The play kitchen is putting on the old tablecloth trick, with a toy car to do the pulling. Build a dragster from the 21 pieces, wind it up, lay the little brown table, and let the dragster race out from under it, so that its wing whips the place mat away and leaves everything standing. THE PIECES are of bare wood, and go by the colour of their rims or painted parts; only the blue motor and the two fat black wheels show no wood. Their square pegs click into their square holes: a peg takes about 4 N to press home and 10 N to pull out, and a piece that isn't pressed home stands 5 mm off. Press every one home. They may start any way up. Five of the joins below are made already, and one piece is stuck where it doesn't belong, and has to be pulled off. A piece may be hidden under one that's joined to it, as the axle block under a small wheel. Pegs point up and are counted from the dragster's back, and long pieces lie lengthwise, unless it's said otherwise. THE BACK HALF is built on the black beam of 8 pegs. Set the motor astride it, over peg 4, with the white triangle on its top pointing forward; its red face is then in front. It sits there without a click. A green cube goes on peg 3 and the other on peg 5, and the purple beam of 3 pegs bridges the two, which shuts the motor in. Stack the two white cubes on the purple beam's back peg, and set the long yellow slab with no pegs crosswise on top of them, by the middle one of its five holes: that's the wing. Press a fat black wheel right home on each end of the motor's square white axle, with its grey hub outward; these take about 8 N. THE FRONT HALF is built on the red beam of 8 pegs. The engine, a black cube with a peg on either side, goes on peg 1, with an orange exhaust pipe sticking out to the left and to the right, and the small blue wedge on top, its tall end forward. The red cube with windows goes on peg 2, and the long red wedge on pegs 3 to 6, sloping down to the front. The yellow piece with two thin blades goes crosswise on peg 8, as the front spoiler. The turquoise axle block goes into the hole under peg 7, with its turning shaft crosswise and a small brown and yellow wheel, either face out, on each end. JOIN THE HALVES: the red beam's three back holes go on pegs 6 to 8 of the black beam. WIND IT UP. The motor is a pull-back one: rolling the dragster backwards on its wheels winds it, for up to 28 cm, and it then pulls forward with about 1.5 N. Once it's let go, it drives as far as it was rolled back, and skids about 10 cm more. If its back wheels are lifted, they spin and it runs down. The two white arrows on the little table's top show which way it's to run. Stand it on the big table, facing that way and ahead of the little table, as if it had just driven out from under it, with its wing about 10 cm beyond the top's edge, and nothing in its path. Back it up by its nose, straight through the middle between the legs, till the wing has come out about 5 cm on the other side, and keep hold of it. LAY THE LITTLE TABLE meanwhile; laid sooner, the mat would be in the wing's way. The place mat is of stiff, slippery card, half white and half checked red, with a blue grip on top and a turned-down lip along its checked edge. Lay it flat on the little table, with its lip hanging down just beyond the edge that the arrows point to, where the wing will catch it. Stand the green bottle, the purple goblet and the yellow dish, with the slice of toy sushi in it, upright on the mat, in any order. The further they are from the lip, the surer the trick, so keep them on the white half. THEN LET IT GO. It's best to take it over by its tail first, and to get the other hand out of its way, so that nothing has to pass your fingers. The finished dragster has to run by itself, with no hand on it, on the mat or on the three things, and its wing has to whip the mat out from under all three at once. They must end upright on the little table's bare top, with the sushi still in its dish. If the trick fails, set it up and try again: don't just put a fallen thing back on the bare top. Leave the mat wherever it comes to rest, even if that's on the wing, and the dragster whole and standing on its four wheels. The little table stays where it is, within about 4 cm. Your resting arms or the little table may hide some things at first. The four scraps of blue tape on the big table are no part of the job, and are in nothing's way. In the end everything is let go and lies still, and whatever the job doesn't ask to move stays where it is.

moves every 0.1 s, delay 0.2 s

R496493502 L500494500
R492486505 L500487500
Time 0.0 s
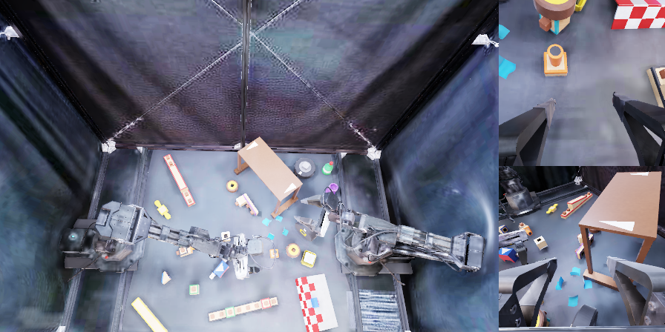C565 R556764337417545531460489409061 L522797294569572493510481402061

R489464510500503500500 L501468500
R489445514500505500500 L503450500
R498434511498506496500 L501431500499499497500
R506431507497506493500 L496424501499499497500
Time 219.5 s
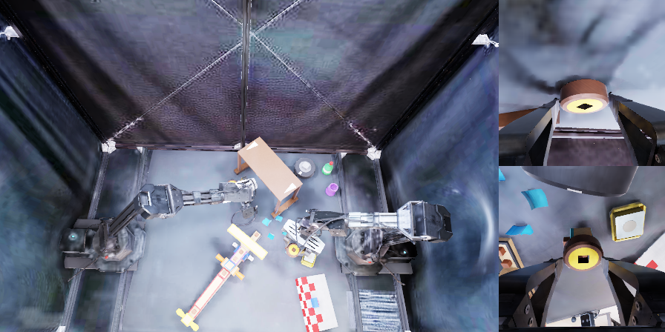C565 R554792307480595476418497557046 L492807371476586546413501452051

R502502499
hold
hold
hold
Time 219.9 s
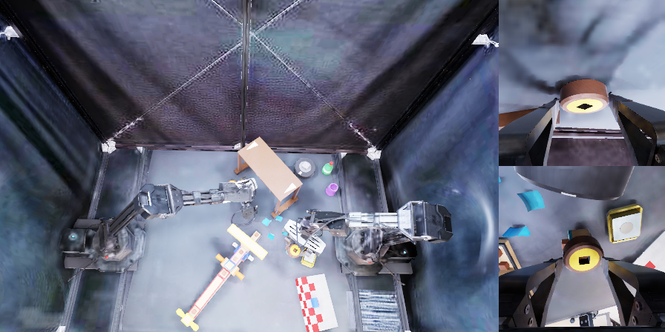C565 R555793307481595475418498557046 L492807371476586546413501452051

R499500501
R498500501
R496499501
R496497502
R495496502
R494495502
R494493502
R494492502
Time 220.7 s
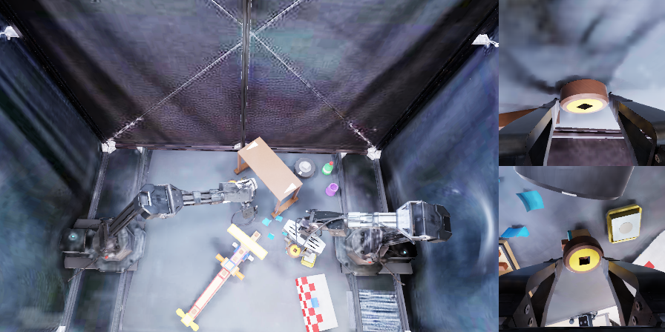C565 R555793307482595475417499556046 L492807371476586546413501452051

R495490502
R495489501
R495488501500501502515
R494489501500501502515
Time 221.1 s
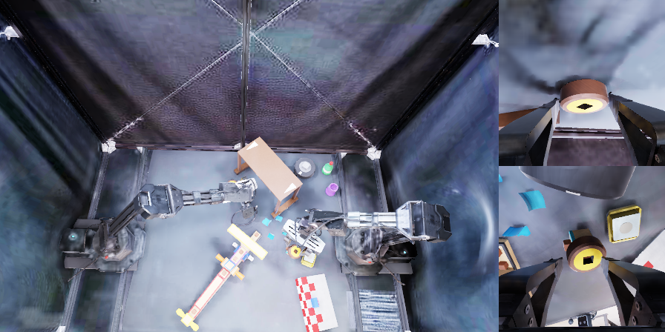C565 R555792307483595475417500555046 L492807371476586546413501452051

R495491501500501502509
R495493501
R495493502
R495493502
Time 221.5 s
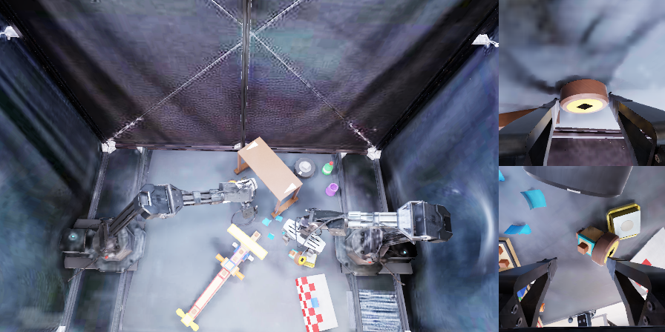C565 R555791307484595475416500555060 L492807371476586546413501452051

R495493502
R495495501
R497498501
hold
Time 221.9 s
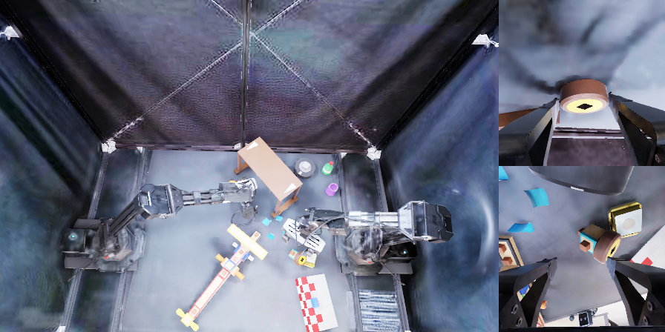C565 R554789307482595475417499555060 L492807371476586546413501452051

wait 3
R500496498501494500500
R500492497502487500500
R500483494504471499500
R501477491506458498500
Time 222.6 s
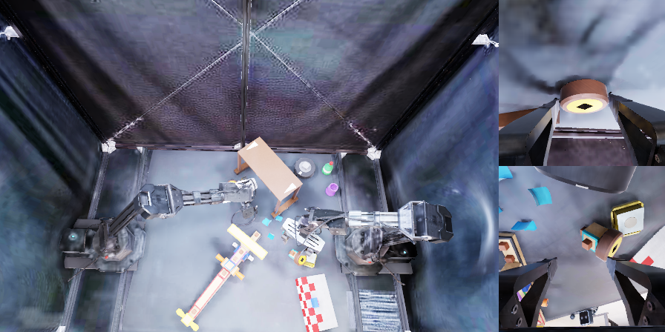C565 R554788307483595475414498551060 L492807371476586546413501452051

R502480490506448496500
R503486492507445495500
R502501495506444494500
R501513496505444493500
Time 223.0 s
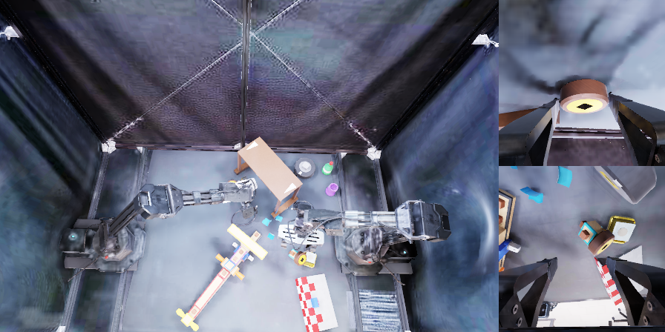C565 R553780306499597477400498496060 L492807371476586546413501452051

R501528497503446492500
R501537498502448491500
R501536498501459493500
R501532498501470495500
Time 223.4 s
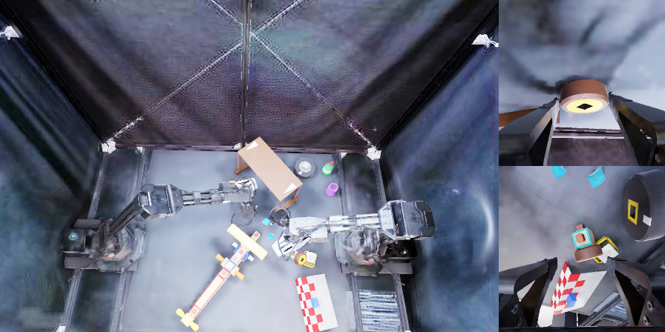C565 R552786306519597485420506440060 L492807371476586546413501452051

R501520499501484497500
R502511499501493498500
R503505499500497499500
R502503499
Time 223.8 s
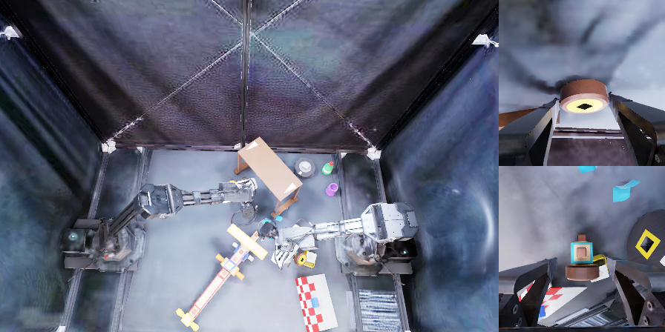C565 R551795306528596493444511418060 L492807371476586546413501452051

R503503499
R503503498
R503502498
R503502499
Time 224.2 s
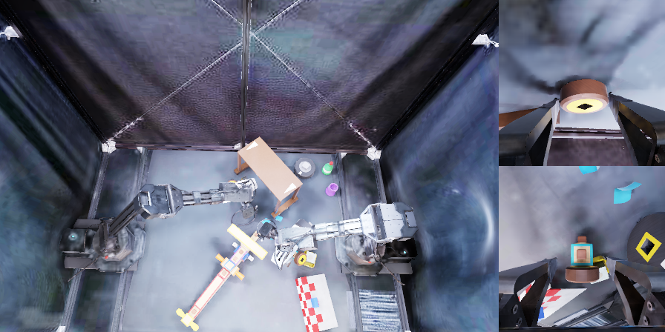C565 R551795306528596494444510418060 L492807371476586546413501452051

R503502499
hold
hold
hold
hold
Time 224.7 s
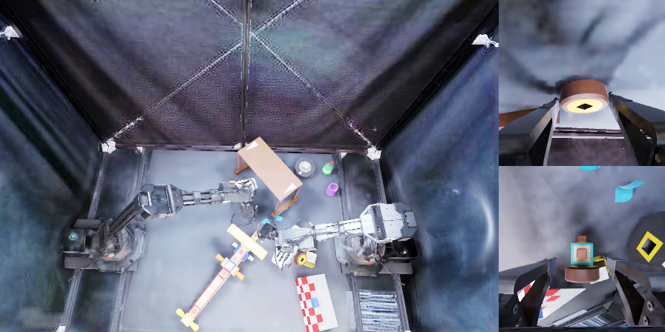C565 R552796305528596494445511417060 L492807371476586546413501452051

hold
R501502500
R502505500
R503512499
R505518499
R505517499
R504515499
R503509499
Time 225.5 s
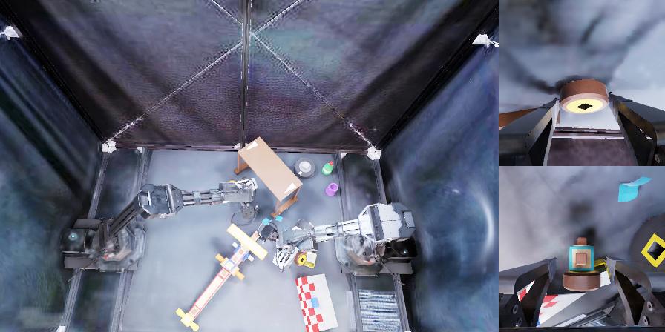C565 R553800305528596494446511417060 L492807371476586546413501452051

R501504499
hold
hold
hold
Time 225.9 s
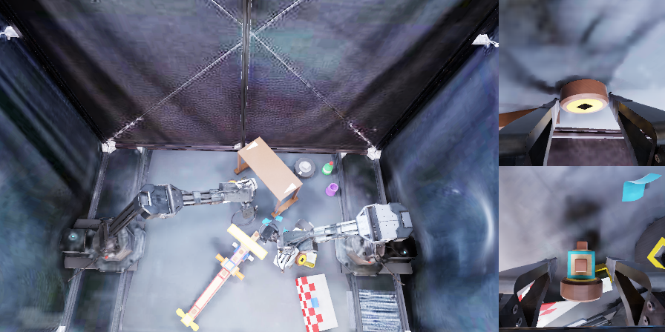C565 R554803305528596494446511417060 L492807371476586546413501452051

hold
R500500500500500500460
R500500500500499500460
R500500500500500500471
R500500500500500500488
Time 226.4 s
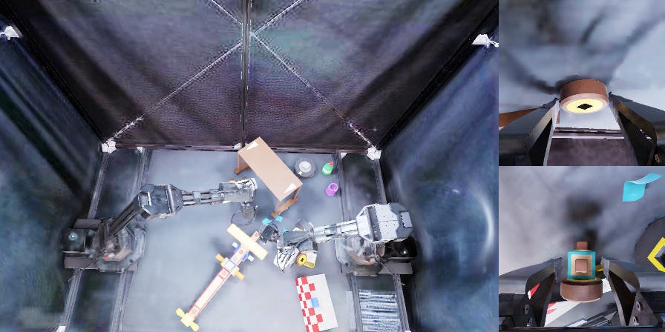C565 R554803305528596494446511417039 L492807371476586546413501452051

R500500500500500500488
R500500500500500500488
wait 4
R500496500 L500496500
R500492500 L500492500
R499479500499498502490 L496482498
R497468499497497505490 L493473497500501500490
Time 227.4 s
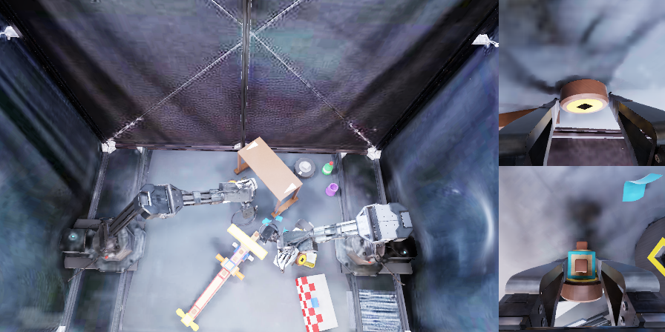C565 R554803305529596494446511417031 L492807371476586546413501451051

R490454497492491514490 L479466493500502500490
R485447497488487522490 L468463489500503499490
R477439498488482531490 L456462485500503497490
R472435499488480537490 L451463481500503497490
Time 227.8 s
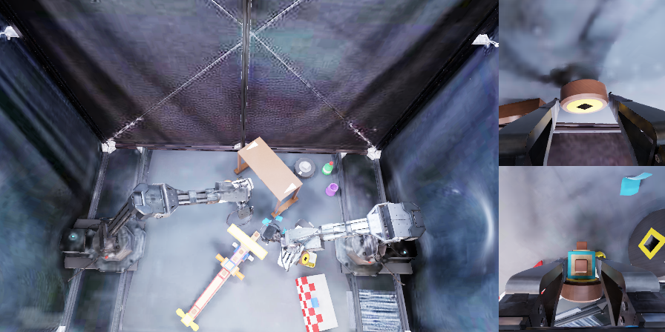C565 R554793304522597490454502411031 L486802369473586544413497452051

R461435501493479541490 L458457477504500491490
R452437505496480542490 L466453473507498487490
R441443512502483541490 L481445469510495479490
R433446519505487540490 L490440466512493474490
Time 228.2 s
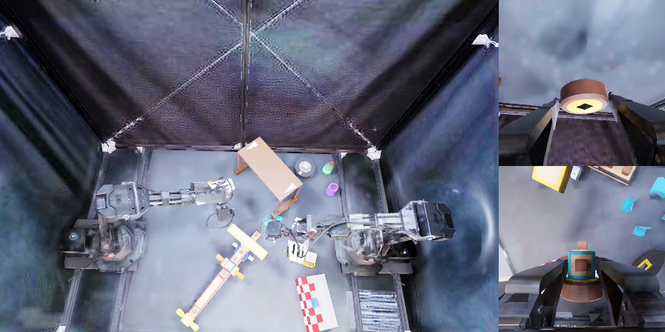C565 R545773303485596478486476404031 L469790363477586545413502451051

R430452528510491538490 L499436465511490466490
R430458535512495535490 L504434464510489462490
R438466537512499529490 L514436461506489457490
R447471537511501524490 L523439458502490455490
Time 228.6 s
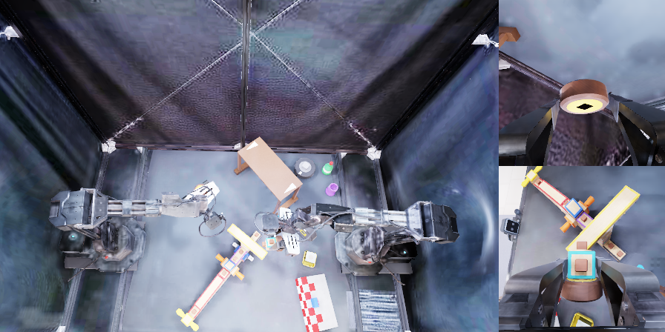C565 R525758308448582478516484403031 L464771350499584555426537443051

R465479526507502516490 L534449452497494456490
R479484518504503509490 L541457448493496458490
R489488509501502505490 L549471444490500465490
R493489507501502504490 L554479443489503470490
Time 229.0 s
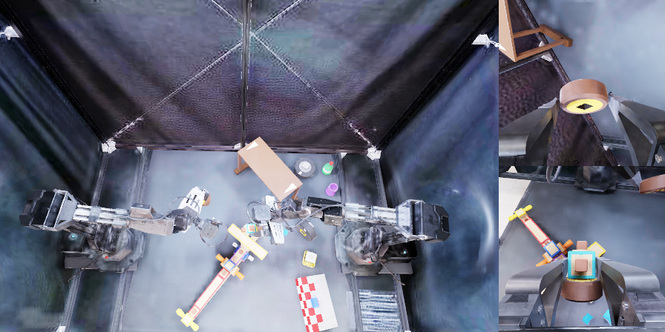C565 R510752317430570486520500402031 L472753335534574557464567435051

R495491506500502503490 L552489453491504479490
R495491505500502503490 L548498463493505486490
R496491505 L536499478496503493490
R496491505 L526499488498502496490
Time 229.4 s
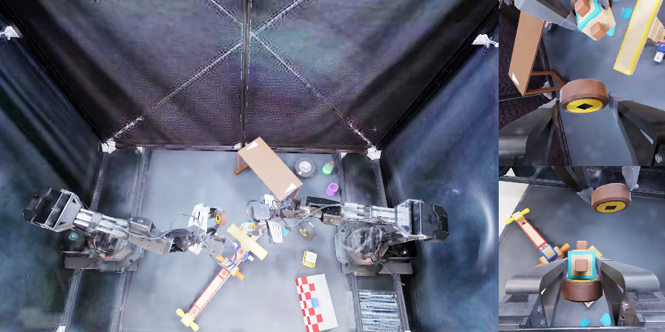C565 R509752317429569487519501402031 L487749318557567548485566426051

R497493504 L516496494500501497490
R498495503 L511494497500501497490
R499496502 L508493497
R499497501 L508493497
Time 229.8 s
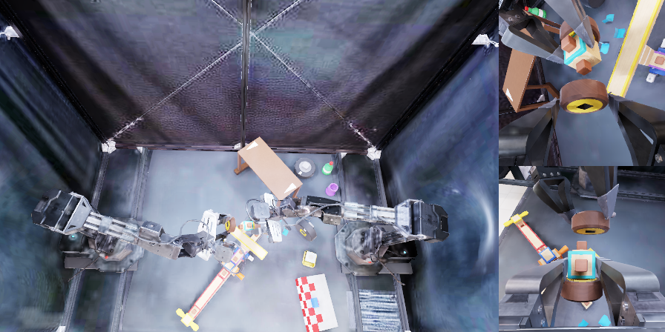C565 R509750318428568488519502402031 L493750314560566545485564425051

L507493498
L507492498
L505495498
L503497499
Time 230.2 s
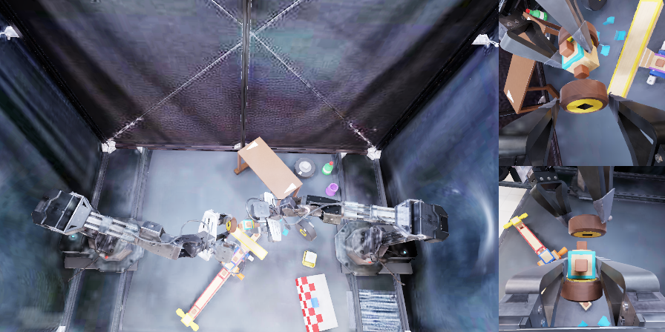C565 R508749319427567488518502402031 L494750314561566545486565425051

L502499499
hold
hold
hold
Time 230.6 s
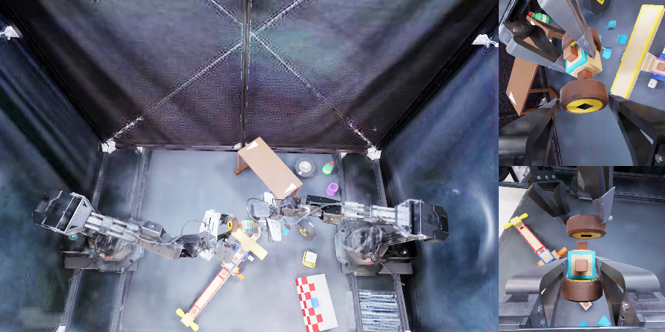C565 R508749319427567488518502402031 L495749314562565545486565425051

hold
L501500497501501500490
L503501495
L503501494502501500490
L503501497
L503500500
L501500502
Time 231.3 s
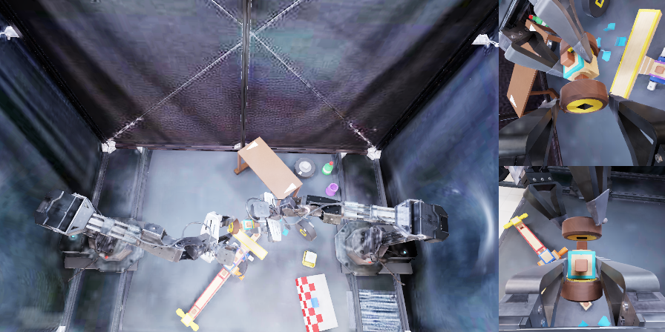C565 R508749319427567488518502402031 L496749312562564545486566426051

L500500502
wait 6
L500500501
L501500502
L501500502
hold
hold
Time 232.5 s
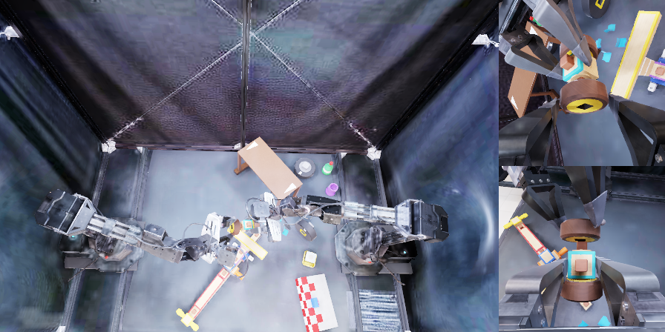C565 R508749319427567488518502402031 L497749312563564545486566426051

hold
L501500501
L502501501
L503501501
L504502500
L502501501
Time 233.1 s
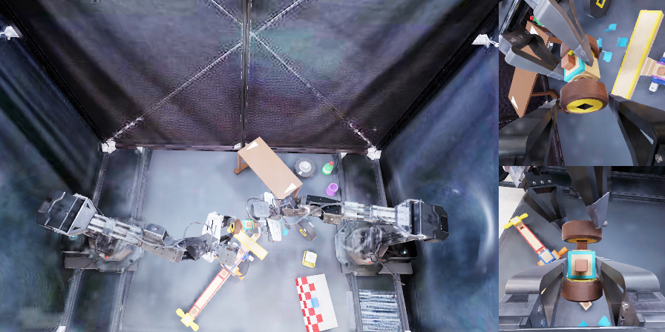C565 R508749319427567488518502402031 L497749313562564545485566427051

hold
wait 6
L503502500
L506503501
L504503500
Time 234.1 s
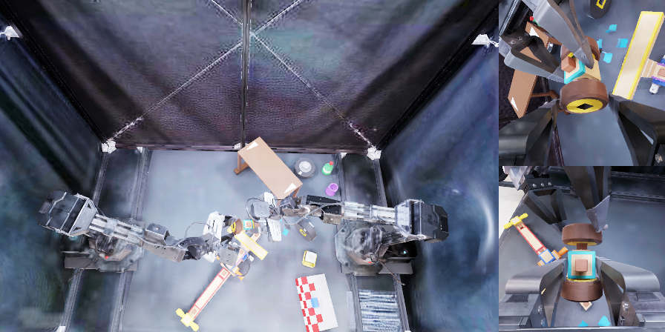C565 R508749319427567488518502402031 L498750313562564545485566427051

L505504500
L506505501500500499490
L507506501
L507507501499500498490
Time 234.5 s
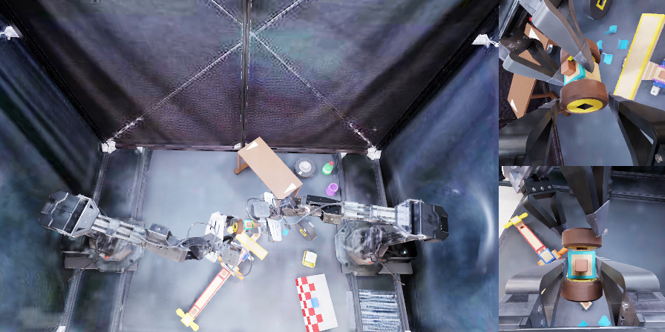C565 R508750319427568488518501402031 L500750313562564545485566427051

L508508500
R498498499 L500500500500500500490
R497497498 L500500500500500500490
R497496498
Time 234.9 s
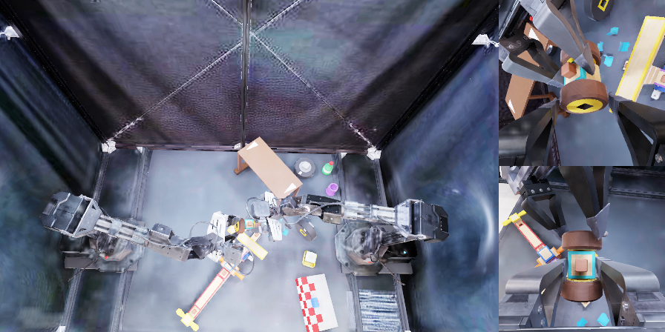C565 R509750319428569488518502402031 L501751314562563545487566426051

R497497497
R497497497
R497497497 L498498499
R497497497 L496496498500500502490
R497497497 L495494497
R498498497 L494493497500500502490
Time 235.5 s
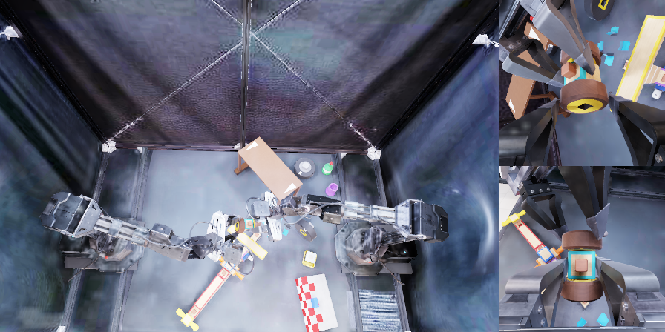C565 R509750320428568488518502402031 L501751314562564546487566426051

R499499497 L495494497
R499499498 L496495497
L496495499
L497497499
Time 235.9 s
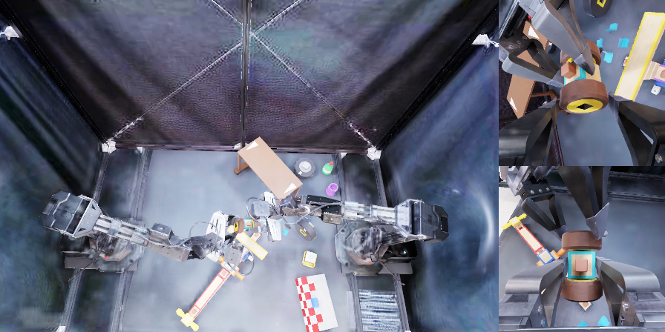C565 R508749319427567488517502402031 L500750314561565546485566426051

L497497499
R501502499 L497498499
L497498500
R501502500 L498499500
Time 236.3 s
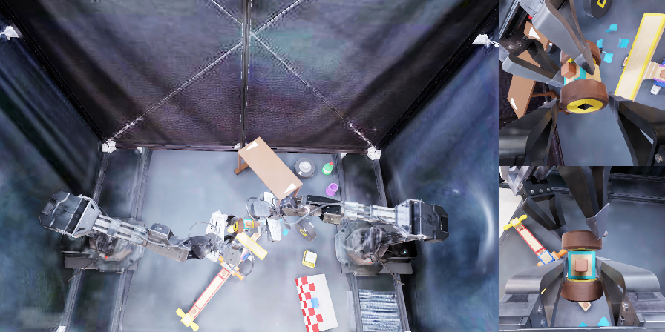C565 R508749319426567488518502402031 L500750313561565546485566426051

R501502500
R502503500
R502503500
R502504500
R502504501
R502504501500500499528
R502504500500500499528
R502504501500500499519
R501503501
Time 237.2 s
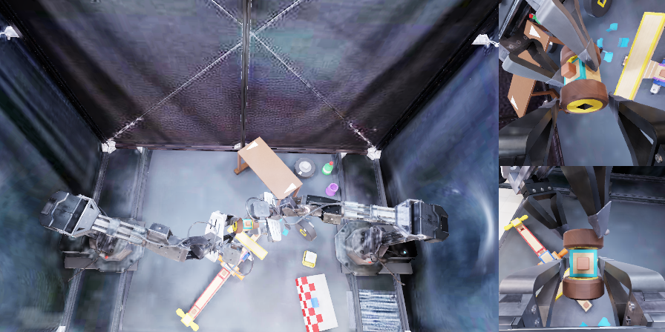C565 R508749319427567488518501402046 L499749313561565546486566426051

R501502501 L501502499
L501502499
R502500501
R503498501
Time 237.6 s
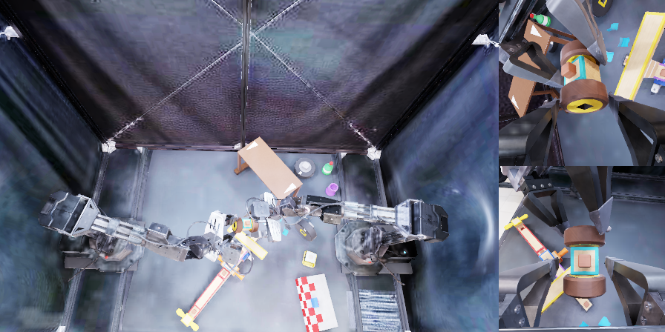C565 R508749319427567488518501402057 L499749314561565546486566426051

R510490502 L500502500500500501490
R516484502 L500502501
R526482501502498499500 L500508511501496506490
R534485499503497498500 L500515521501492510490
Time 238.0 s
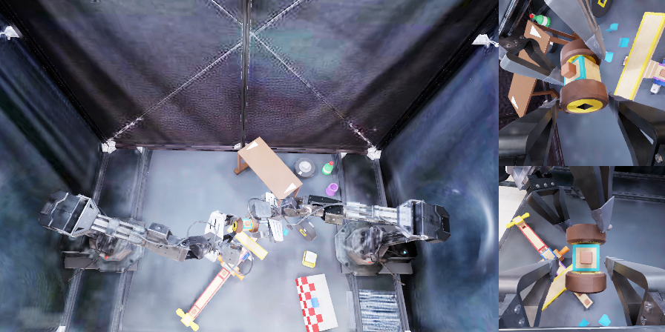C565 R510748318427567487519501402057 L499749313561565546486566426051

R547499493507494494500 L497526539501487519490
R558512488510491490500 L495533553501483526490
R566523488513489486500 L487540558498481532490
R569530488514488484500 L482542556494481534490
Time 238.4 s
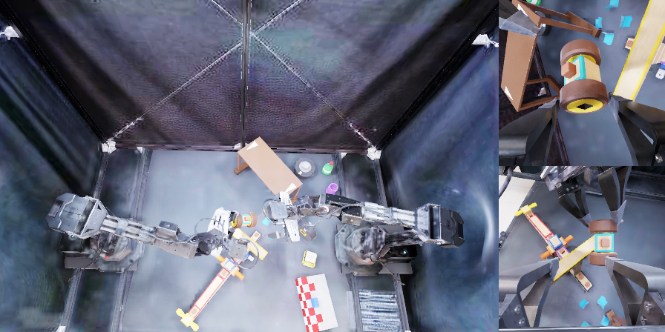C565 R526745316432572488525507403057 L498757323540574553480564426051

R571534492516488484500 L477542548490483535490
R571536497516489484500 L474540543486484534490
R568536503516491484500 L471538536482486533490
R565536507515492484500 L470534531479487531490
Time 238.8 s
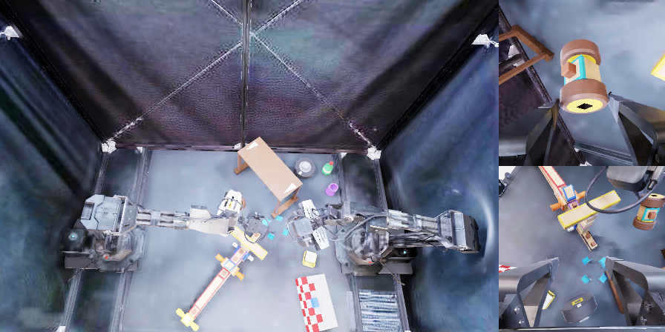C565 R547753313445583493538517409057 L492770339499586552472549418051

R548528507511494487500 L472532525477489527490
R533521507508496490500 L475530520476490523490
R517513504504498494500 L484526512482493515490
R507508502502499496500 L491524507489496508490
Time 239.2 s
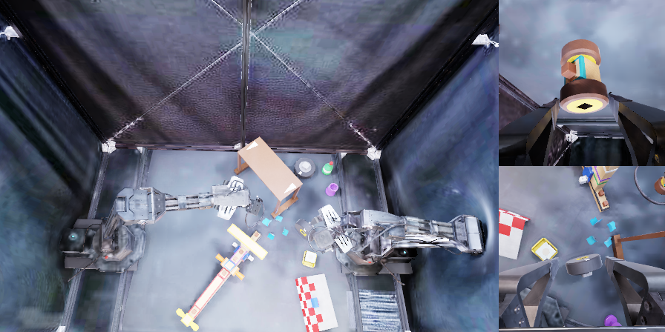C565 R567762315458591503549525416057 L483783350460588527471516406051

R502505501 L497518501495498503490
R500504500 L500513499
R500504500 L500507499
R500504500 L499503500
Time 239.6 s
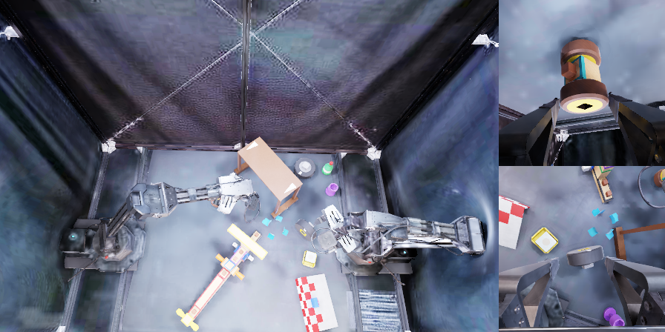C565 R570764315460592505550526417057 L480791353450585515475502403051

R500504500 L498501499
R500503500 L498501499
L498500499
L498500499
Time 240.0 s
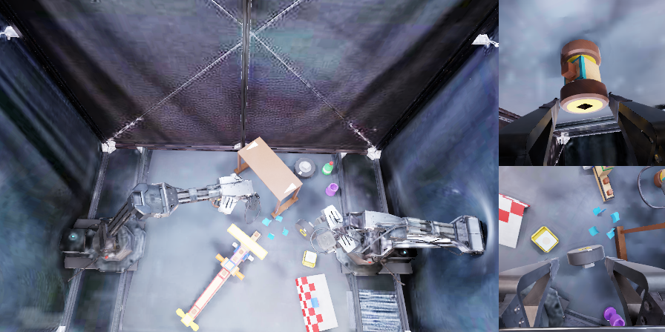C565 R570764315462592505551525418057 L480793354451586515475502403051

L498500500
L498500500
hold
hold
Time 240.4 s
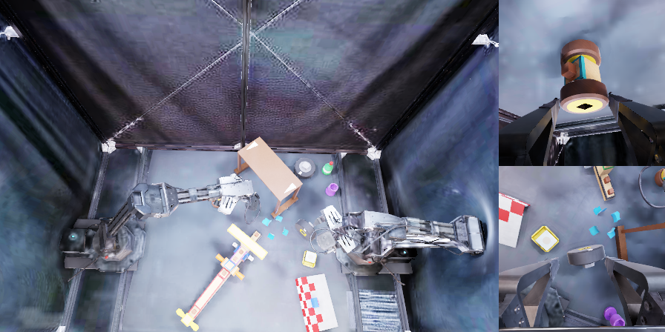C565 R570765315462592505551525418057 L480793353450586514475501403051

R493496498 L499500500499500500514
R486492496499498500500 L499500500499500500511
R467483491497496500500 L500498500500500500509
R451475487495494501500 L501497501
R439474482494493501500 L506491500
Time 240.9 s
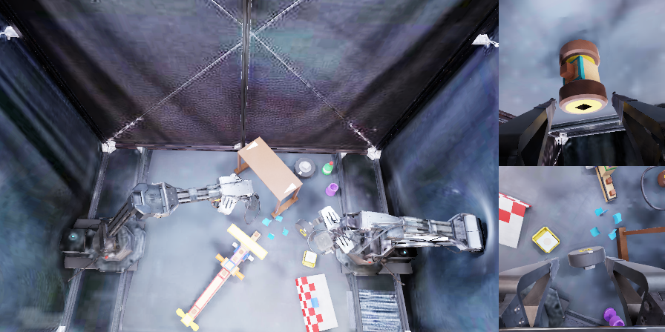C565 R567764314464593503553523418057 L480793353450586513475500403060

R433476479494492502500 L510484498
R430481477494492502500 L510480496500501495500
R428485475494492502500 L507480494501501492500
R428491472494493503500 L500479492502501485500
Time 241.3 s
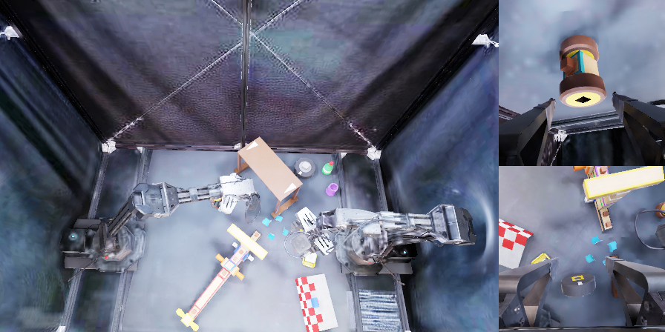C565 R547758309466594494560517422057 L480790353449585513476500403060

R428495470494493503500 L493479489503501480500
R429501468494493503500 L487481485502499476500
R430505467494493503500 L484482483502498475500
R432512465494493503500 L483483483502497473500
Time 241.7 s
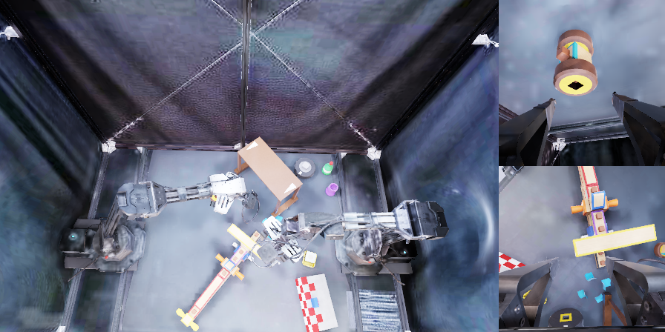C565 R523759299468594485567511427057 L478785351462592514477505403060

R434515464494493503500 L482484483502495473500
R438520462494493503500 L484485483501494471500
R441523461493494503500 L485487482501493470500
R446527460493494503500 L489491484500491468500
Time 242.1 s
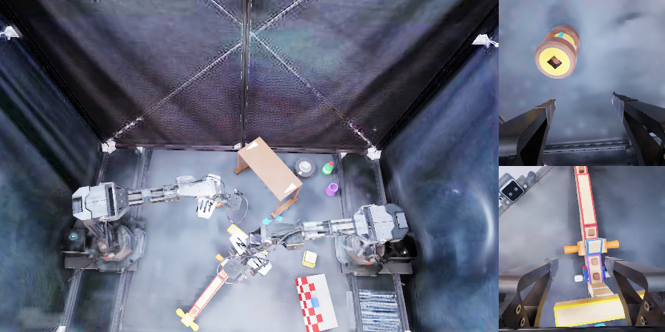C565 R500769288471593476573505432057 L471780344491599515484513402060

R449529459494495503500 L491495484500490466500
R456528461494495504500 L497502487499489464500
R461527463495495504500 L502507489499488463500
R471514473496497505500 L507513495498488465500
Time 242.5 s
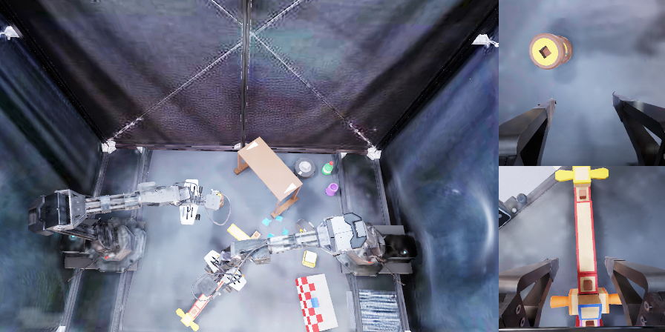C565 R482785275475592469578500437057 L465777338528595516501516401060

R480502482497498505500 L510517499498488467500
R487488490497499505500 L511520506499488469500
R490481495498500505500 L511521509500488471500
R492477498498501505500 L509521513501489476500
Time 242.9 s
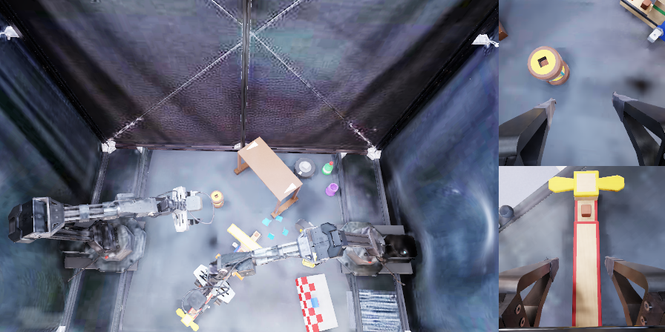C565 R474799266477591465581497441057 L467782336565573521523508403060

R493475499498500505500 L506520515501489479500
R494476499499500505500 L504520517503490482500
R494476499499500505500 L503519517503490483500
R495478500499500504500 L501517518504491485500
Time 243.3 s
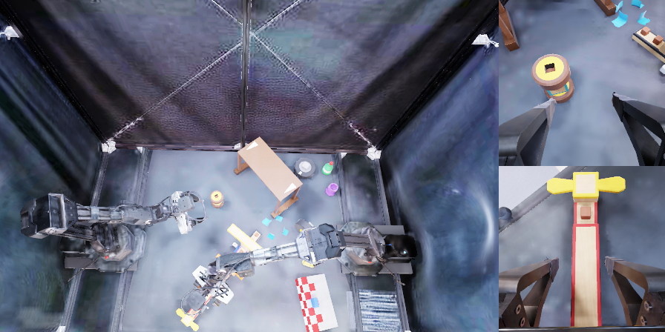C565 R474799265477590464580497441057 L470788340578555529534501406060

R495479500499500504500 L499516517505492486500
R497484499499500503500 L499515515506493488500
R499492500 L499513514506494489500
R500496500 L500511511505495492500
